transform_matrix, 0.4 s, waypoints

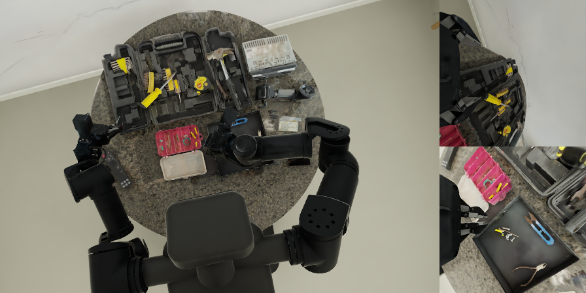R 264 -36 80, -12 11 -99, -58 -81 -2, 10. L 460 324 144, 77 -24 -59, -28 -96 2, 107. Camera 194 -41 1270, 7 -2 -100, -18 -98 0
right matrix: 0.806 -0.580 -0.121 0.264 -0.570 -0.814 0.112 -0.036 -0.163 -0.021 -0.986 0.080; gripper: 0.010
left matrix: 0.568 -0.280 0.774 0.460 -0.151 -0.960 -0.236 0.324 0.809 0.017 -0.588 0.144; gripper: 0.107

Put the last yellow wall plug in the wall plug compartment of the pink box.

right matrix: 0.668 -0.731 -0.139 0.237 -0.715 -0.683 0.150 -0.058 -0.205 0.000 -0.979 0.063
